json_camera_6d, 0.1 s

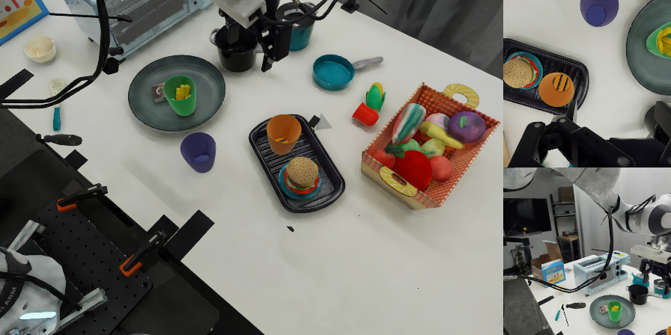R -5 -209 605, -11 49 86, -67 -68 30, 88. Camera 684, 0 -45 -89
{"arm": {"position": [-0.005, -0.209, 0.605], "rotation": [-0.729, 0.549, -0.409, -0.675, -0.676, 0.296], "gripper": 0.088}}

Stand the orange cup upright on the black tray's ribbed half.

{"arm": {"position": [-0.058, -0.238, 0.580], "rotation": [-0.693, 0.568, -0.444, -0.714, -0.626, 0.313], "gripper": 0.088}}
